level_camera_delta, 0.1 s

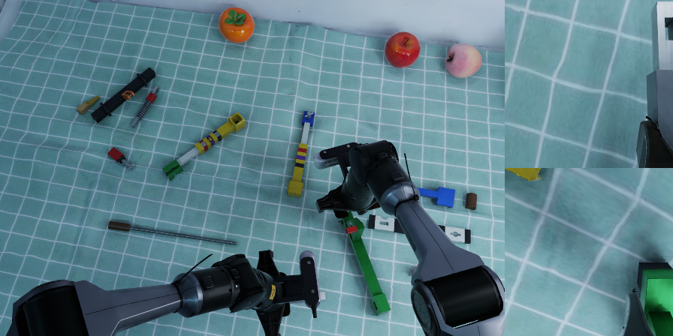R 187 967 354, 1 100 -1, 96 -1 27, 36. L 54 960 185, 34 93 11, 8 8 -99, 20. Camera 1022, 0 91 42, 100 0 0

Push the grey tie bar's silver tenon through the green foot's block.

R500500500500500500501 L514495461495483484480
